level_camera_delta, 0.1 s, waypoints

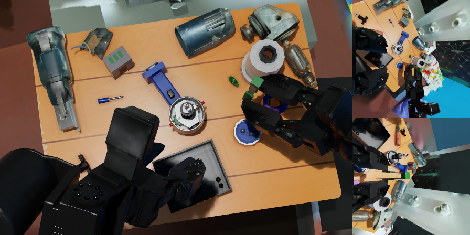R 139 878 213, -71 51 49, 56 -1 83, 27. L -3 751 91, 40 81 43, 88 -20 -43, 41. Camera 1016, 0 98 19, 100 0 0

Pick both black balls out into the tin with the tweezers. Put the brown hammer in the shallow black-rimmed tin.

R500500500500500500499 L511465534491476503489
